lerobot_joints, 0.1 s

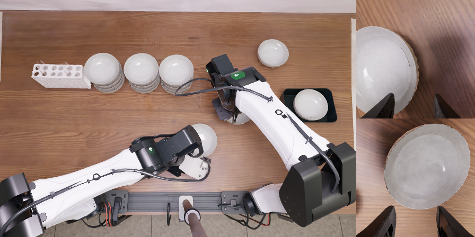R joints 22 94 69 -63 17 0, 289 -184 111, 12 -26 -96, 37 -88 29, 37. L joints -60 83 47 -29 5 55, 143 -39 86, 12 -42 -90, -88 38 -29, 37. Camera 59 -4 785, 28 -1 -96, 1 -100 1
{"right_j1.pos": 21.5, "right_j2.pos": 94.5, "right_j3.pos": 68.8, "right_j4.pos": -63.5, "right_j5.pos": 17.0, "right_j6.pos": -0.4, "right_grip.pos": 38, "left_j1.pos": -60.2, "left_j2.pos": 82.6, "left_j3.pos": 46.9, "left_j4.pos": -29.3, "left_j5.pos": 5.5, "left_j6.pos": 55.2, "left_grip.pos": 38}

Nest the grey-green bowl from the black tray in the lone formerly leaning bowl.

{"right_j1.pos": 13.2, "right_j2.pos": 90.1, "right_j3.pos": 66.7, "right_j4.pos": -63.3, "right_j5.pos": 16.9, "right_j6.pos": -10.6, "right_grip.pos": 39, "left_j1.pos": -60.2, "left_j2.pos": 82.6, "left_j3.pos": 46.9, "left_j4.pos": -29.3, "left_j5.pos": 5.5, "left_j6.pos": 55.2, "left_grip.pos": 39}
